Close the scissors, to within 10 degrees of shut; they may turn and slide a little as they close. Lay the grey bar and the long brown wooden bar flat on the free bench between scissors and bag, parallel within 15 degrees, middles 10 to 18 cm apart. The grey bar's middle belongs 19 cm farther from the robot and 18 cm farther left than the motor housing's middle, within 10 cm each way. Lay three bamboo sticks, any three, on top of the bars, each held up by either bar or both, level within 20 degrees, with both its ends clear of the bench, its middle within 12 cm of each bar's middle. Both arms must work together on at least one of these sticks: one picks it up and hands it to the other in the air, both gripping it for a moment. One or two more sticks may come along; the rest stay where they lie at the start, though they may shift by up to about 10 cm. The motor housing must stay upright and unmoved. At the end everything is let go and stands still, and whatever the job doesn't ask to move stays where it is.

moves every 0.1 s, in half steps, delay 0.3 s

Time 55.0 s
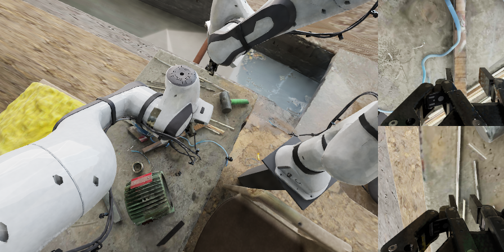C570 R527670381500600500449500414023e586532311 L497672315501600499458501591040e443552222

R490514504 L510502507
R494508503 L504500504
hold
hold
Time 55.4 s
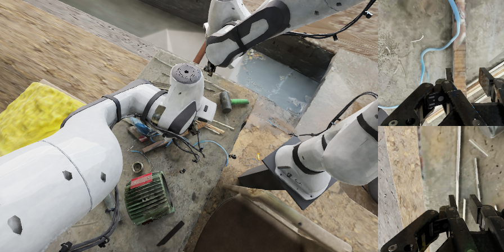C570 R525672382500600500449500414023e585533312 L500672316501600499458501591040e444554224

hold
hold
hold
hold
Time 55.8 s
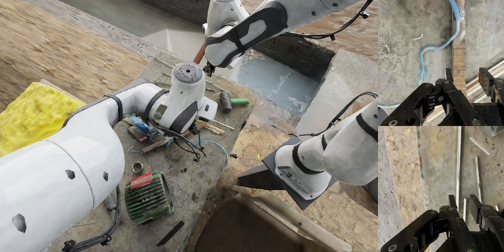C570 R525673382500600500449500414023e584534313 L500672317501600499458501591040e445554224

hold
R500522500 L499524501
R500544500 L499548499
R500562500 L500564500
R499560501 L501560501501498499500
R497546503 L500544503
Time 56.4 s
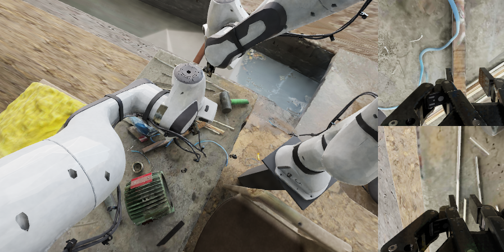C570 R525675382500600499449500414023e583534314 L500675317500600499458501591040e445555225

R497538503 L500540503
R499526501 L501526501
R499514501 L501516501
R499506501 L501502501503498500460
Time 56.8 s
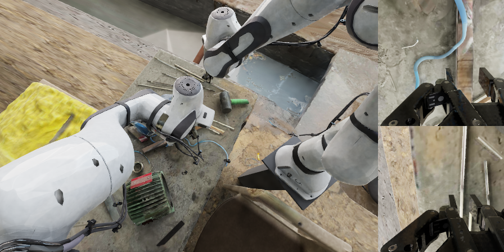C570 R525686382500600500449500414023e579539319 L499686316500600499458501591040e446560228

R499506501 L499500501500498500460
R501506501499500499476 L500502500500500500464
R500504503499500499476 L500500500500500500474
R500504503500500500478 L501500501501500499478
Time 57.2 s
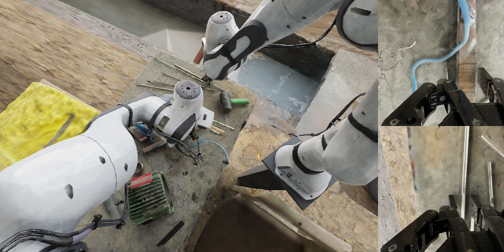C570 R525689382500600500449500414023e577540321 L500689317500600500457500590031e447562229

R501504501500500500488 L501500501501500499478
R501492501 L496490507500500500478
R501480501 L492476514
R501432499 L493432513
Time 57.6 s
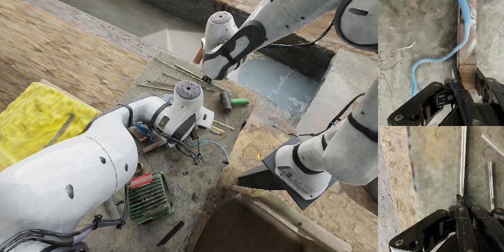C570 R525689382500600499449500414003e577540321 L500689317500600500457500590022e447562229

R501392499 L499396501
R504372496 L501378493
R504384496 L498384493
R503442497 L500442497
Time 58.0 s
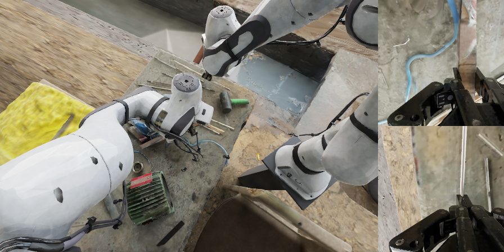C570 R524681383500600500449500414003e580538318 L499681320500600500457500590022e446559227

R501486499 L500486497
R500510500 L503514497
R499504501 L501506501
R499494501 L500494503
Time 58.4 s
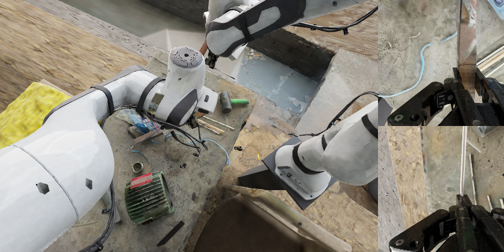C570 R525662382500600499449500414003e589530308 L498662319500600500457500590022e445551221

L500496500
hold
hold
hold
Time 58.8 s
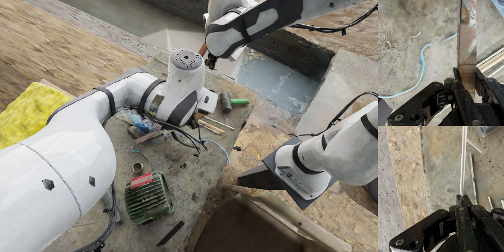C570 R525663382500600499449500414003e588531308 L499663319500600500457500590022e445551221

hold
L472500498
L445500496
L428498497
L435498495
L440500492501486499490
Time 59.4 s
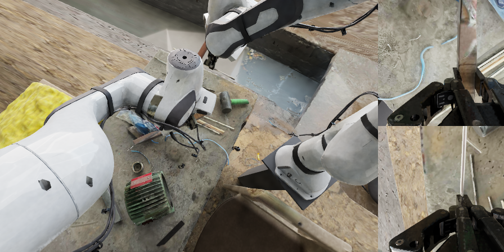C570 R525663382501600499449500414003e588530308 L495663319500600500457500590022e443550221

L438500495501472499490
L435500495500466500490
L438500495500466500490
L439500494500466500490
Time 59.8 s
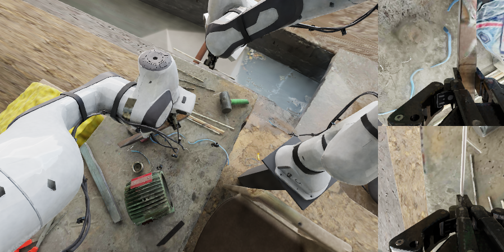C570 R525663382501600499449500414003e588530308 L481663318500600500450500587022e438546218

L436500494501464499490
L436498497501464499490
L436500497500466500490
L438500495500466500490
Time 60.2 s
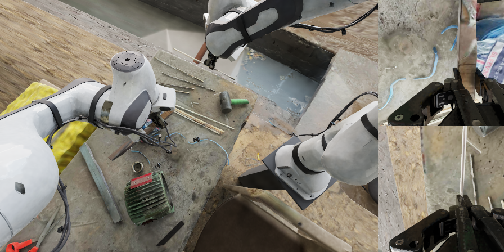C570 R525663382501600499449500414003e588530308 L467663317500600500429500571022e435543215

L439500497500466500490
L438498495501466501490
L436498497501464501490
L438500495501464499490
